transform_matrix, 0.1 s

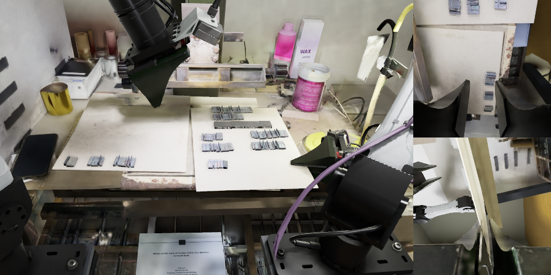R 209 -240 5, 34 93 -13, -22 -6 -97, 9. L 244 31 147, 0 -42 -91, -100 4 -2, 34. Camera -246 2 416, 80 -10 -60, -9 -100 4
right matrix: 0.915 -0.221 0.337 0.209 -0.358 -0.061 0.932 -0.240 -0.186 -0.973 -0.135 0.005; gripper: 0.009
left matrix: -0.044 -0.999 -0.001 0.244 -0.905 0.040 -0.424 0.031 0.423 -0.018 -0.906 0.147; gripper: 0.034

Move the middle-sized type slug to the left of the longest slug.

right matrix: 0.881 -0.199 0.429 0.245 -0.442 -0.025 0.897 -0.245 -0.168 -0.980 -0.110 0.011; gripper: 0.000
left matrix: -0.070 -0.997 -0.027 0.227 -0.916 0.075 -0.393 0.062 0.394 -0.003 -0.919 0.154; gripper: 0.032
